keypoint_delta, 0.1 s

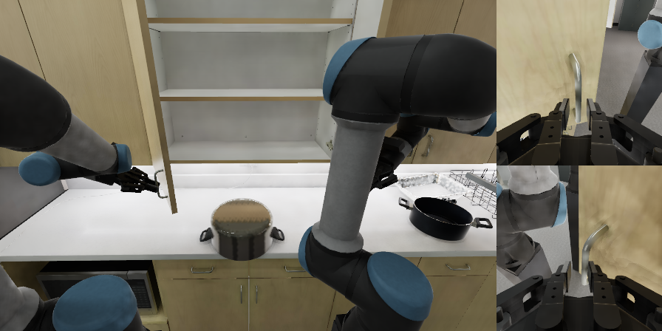R 366 372 644, -69 61 -39, -50 0 87, 22. L -310 373 658, 86 48 19, 21 0 -98, 22. Camera 800, 0 41 91, 100 0 0

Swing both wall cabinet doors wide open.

R516499500507502492500501499 L502500487497500525492500514
